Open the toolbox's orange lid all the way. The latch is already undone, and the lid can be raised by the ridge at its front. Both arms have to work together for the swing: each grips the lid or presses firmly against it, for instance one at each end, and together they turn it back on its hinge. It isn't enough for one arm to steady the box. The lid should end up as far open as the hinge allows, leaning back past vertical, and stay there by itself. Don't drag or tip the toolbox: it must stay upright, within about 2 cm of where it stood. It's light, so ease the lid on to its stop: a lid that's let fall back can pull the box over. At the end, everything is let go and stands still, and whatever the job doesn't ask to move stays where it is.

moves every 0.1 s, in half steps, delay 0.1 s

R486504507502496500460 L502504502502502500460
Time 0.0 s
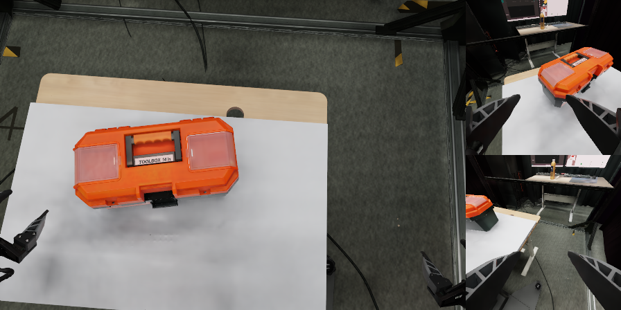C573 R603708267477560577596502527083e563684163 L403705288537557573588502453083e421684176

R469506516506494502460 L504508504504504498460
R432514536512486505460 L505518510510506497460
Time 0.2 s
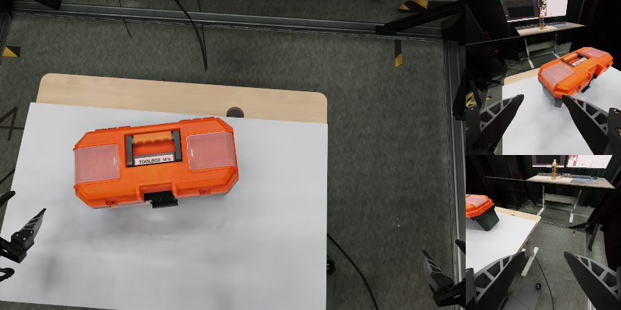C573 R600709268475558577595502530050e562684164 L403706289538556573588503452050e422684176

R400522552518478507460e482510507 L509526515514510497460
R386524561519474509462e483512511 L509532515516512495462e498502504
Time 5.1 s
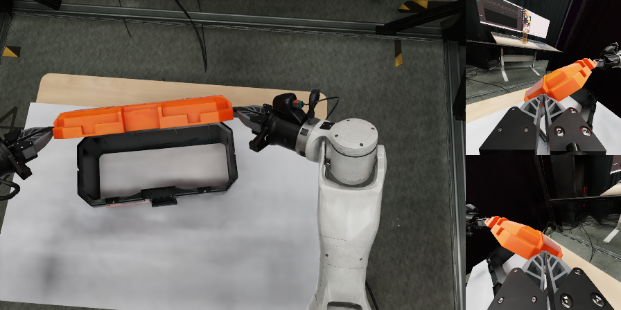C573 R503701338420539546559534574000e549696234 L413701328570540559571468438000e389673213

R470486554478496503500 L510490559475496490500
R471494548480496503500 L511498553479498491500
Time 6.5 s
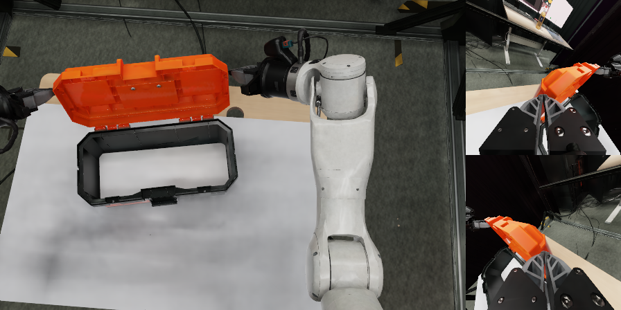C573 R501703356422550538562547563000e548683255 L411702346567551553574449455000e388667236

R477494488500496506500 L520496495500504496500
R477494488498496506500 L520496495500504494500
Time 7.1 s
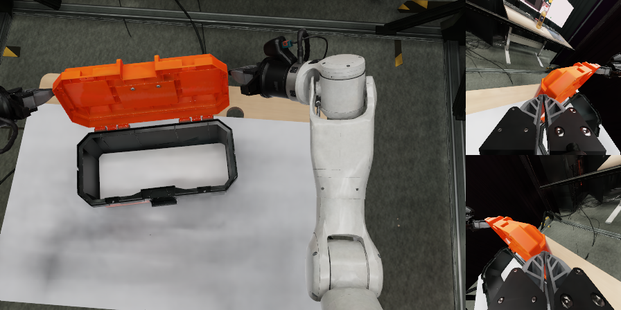C573 R500703356422550538562547563000e548683255 L410702346567551553574450455000e388667236

R479494489500494506500 L522496497500506496500
R479494489500494506500 L522496495500504496500
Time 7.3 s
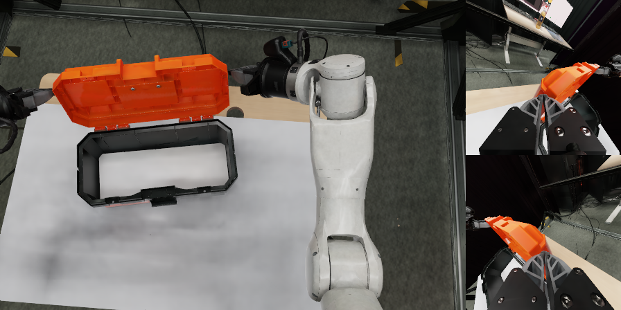C573 R500703356422550538562547563000e548683255 L410702346567551553574449455000e388667236

R479494489498496506500 L522496495500504494500
R479492489498496506500 L522496495500504494500
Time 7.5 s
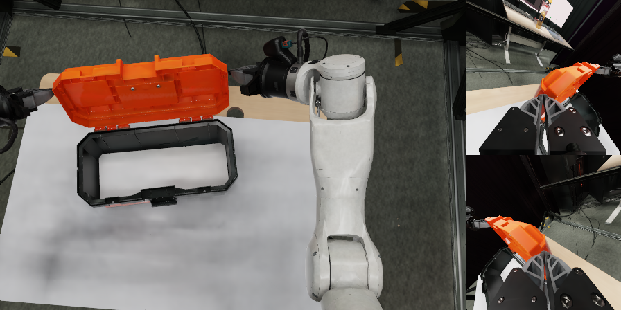C573 R500703356422550538561547563000e548683255 L410703346567551553574450455000e388667236

R479492489500496504500 L522496495500506496500
R479494491500494504500 L522496495500506496500
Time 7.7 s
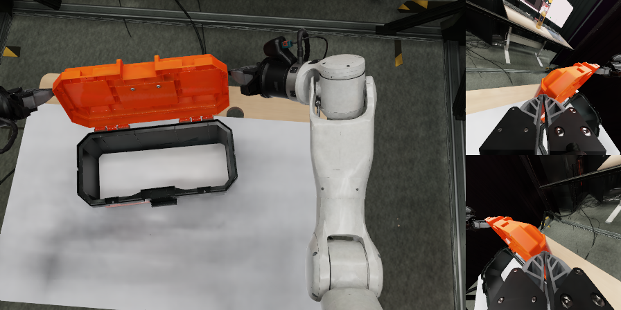C573 R500703356422550538562547563000e548683255 L410703346567551553574449455000e388667236

R479494491500494506500 L522496495500506496500
R479494491500494506500 L522496495500504494500
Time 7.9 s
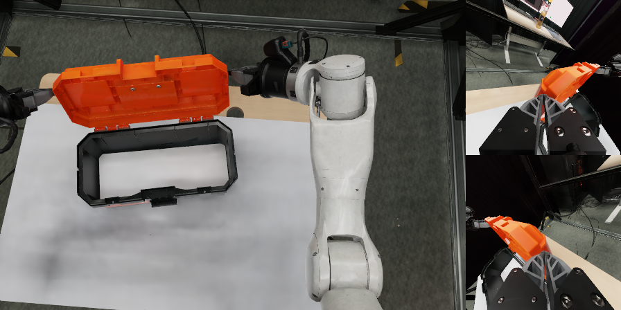C573 R500703356422550538562547563000e548683255 L410703346567552553574450455000e388667236

R479492489500496506500 L522496495500504494500
R479492489498496506500 L522494495500504494500
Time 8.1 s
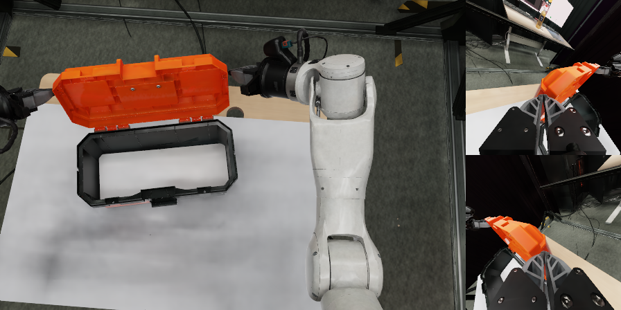C573 R500703356422550538561547563000e548683255 L410703346567551553574449455000e388667236

R479492489498496506500 L522494497500506496500
R479492491500494504500 L522496497502506496500
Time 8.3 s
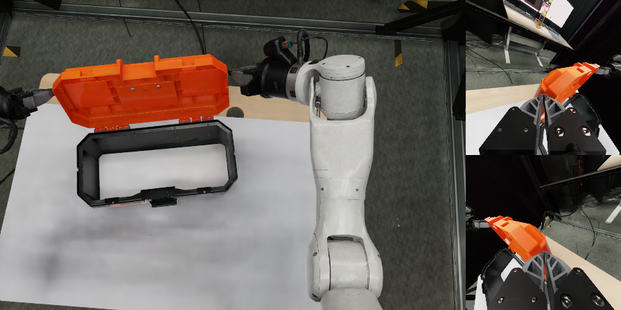C573 R500703356422550538562548563000e548683255 L410703346567551553574449456000e388667236

R479492491500494504500 L522494495502506496500
R479492491500494506500 L522494495500504494500
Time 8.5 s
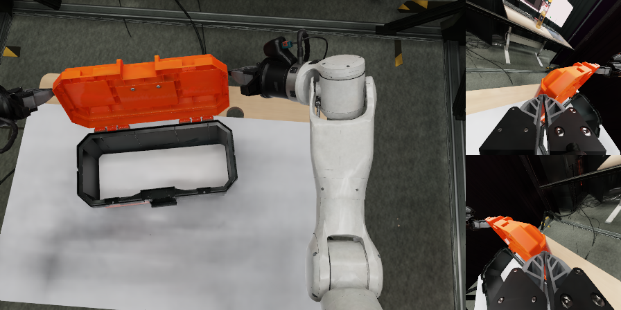C573 R500703356422550538562547563000e548683255 L410703346567551553574450455000e388667236

R479492489500496506500 L522494495500504494500
R479492489500496506500 L522494497500504494500
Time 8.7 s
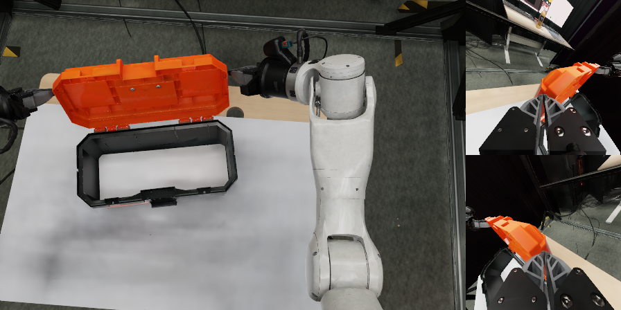C573 R500703356422550538561547563000e548683255 L410703346567551553574450455000e388667236

R479492491500496506500 L522494497500506496500
R479492491500494506500 L522494497500506496500
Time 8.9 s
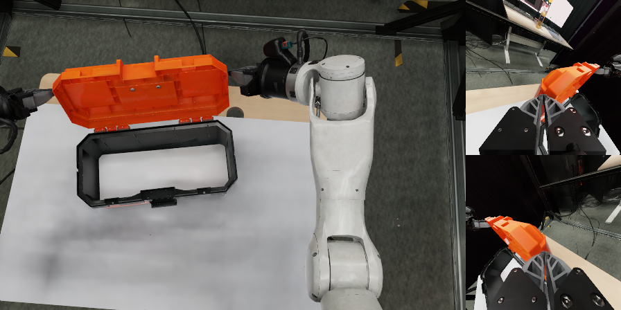C573 R500703356422550538562547563000e548683255 L410703346567551553574449455000e388667236

R479492491500494506500 L522494495502504494500
R479492491500496506500 L522494495502504494500
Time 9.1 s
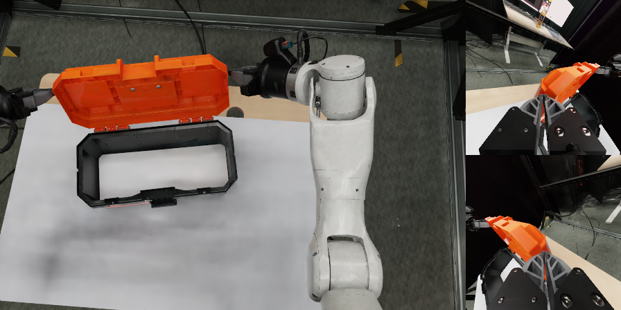C573 R500703356422550538561547563000e548683255 L410703346567551553574449455000e388667236

R481492491500496504500 L524494498500504496500
R481492491498496504500 L524494498500506496500
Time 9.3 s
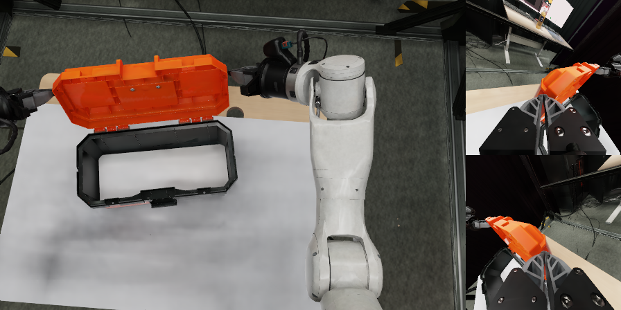C573 R500703356422550538561547563000e548683255 L410703346567551553574449456000e388667236

R479492491498494506500 L522494497500506496500
R479492491500494506500 L522494495502506494500
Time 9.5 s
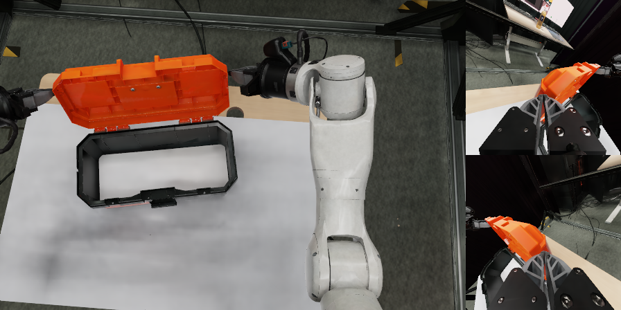C573 R500703356422550538562548563000e548683255 L410703346567552553574450456000e388667236

R479492491500494504500 L522494495502506494500
R479492489500496504500 L522494495500504494500
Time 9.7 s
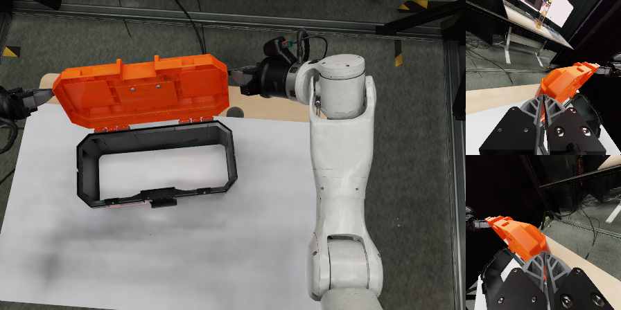C573 R500703356422550538561548563000e548683256 L410703346567551553574450455000e388667236

R479492489500496506500e486502497 L522494495500504494500
R479492491500494506500 L522494497500506496500
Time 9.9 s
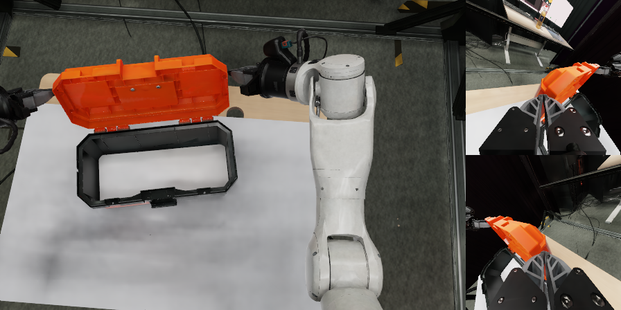C573 R500703356422550538562547563000e548683255 L410703346567551553574449455000e388667236

R479492491500494506500 L522494497500506496500
R479492491500496506500 L522494495500504494500
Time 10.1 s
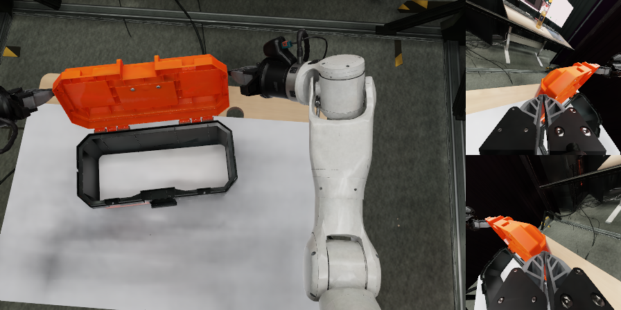C573 R500703356422550538561548563000e547683255 L410703346567552553574450455000e388667236

R479492489500496506500 L522494495500504494500
R479492489500496506500 L524494498502506496500
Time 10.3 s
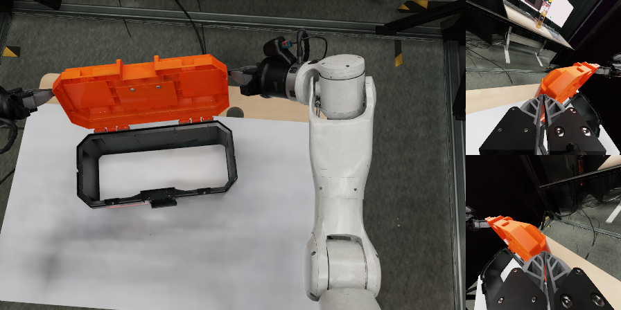C573 R500703356422550538561548563000e547683255 L410703346567551553574449456000e388667236

R481492491500496504500 L524494498502506496500
R479492491500494504500 L522494497500504494500
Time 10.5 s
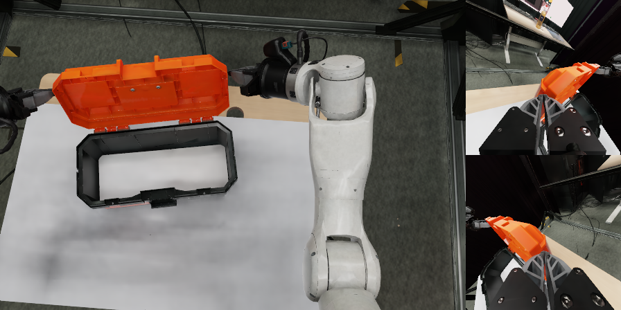C573 R500703356422550538562548563000e547683255 L410703346567551553574450455000e388667236

R479492491500494506500 L522494495500504494500
R478492493500496506500 L524494498500504494500
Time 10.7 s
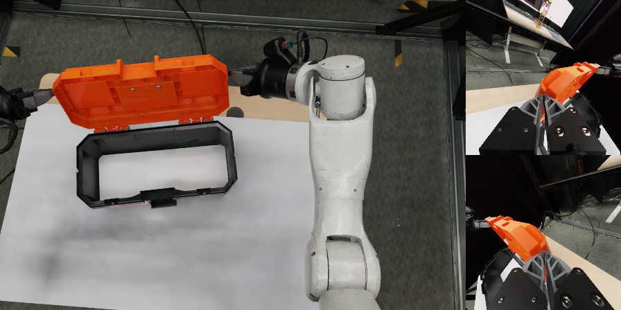C573 R500703356422550538561548563000e547683255 L410703346567551553574449455000e388667236

R480492493498496504500 L524494500500504494500
R484494497 L520496501500504496500
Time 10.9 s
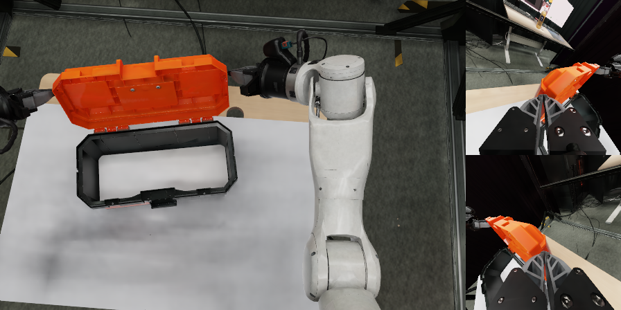C573 R500703356422550538562548563000e547683256 L410703346567551553574449456000e388667236

R488496499498496504500 L516496503498504496500
R492498499498498502500 L512498503498502498500
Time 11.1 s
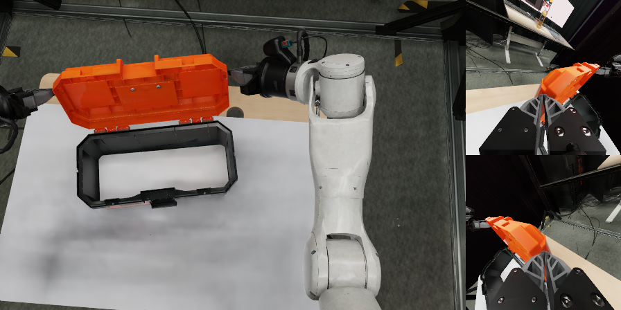C573 R500703357422550538561548562000e547682256 L410703346567552553574449456000e388667236

R494498500 L510498503
R500498500 L504498500e492486501
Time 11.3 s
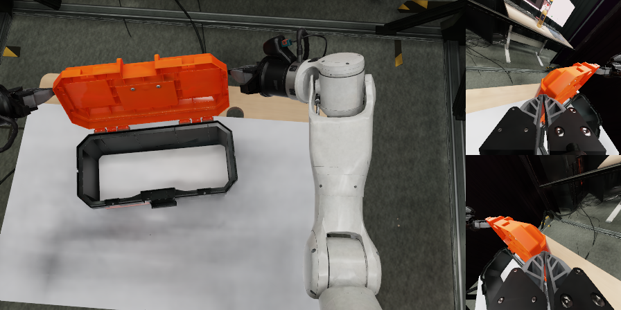C573 R500703357422551537561549562000e547682257 L410703347567552553574449457000e388666237

R506498500 L496498500e490482501
R514494497500500500500 L488496495
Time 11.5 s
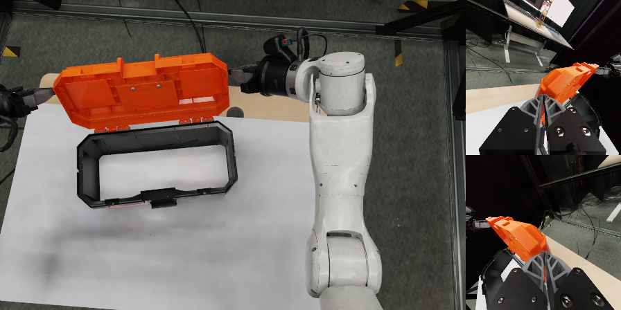C573 R500703357422550537561549563000e548681257 L410703347568551552573448456000e388665237

R522494495500504498500 L483494491500498502500
R541494485502506496500e509520479 L472492472502498506500
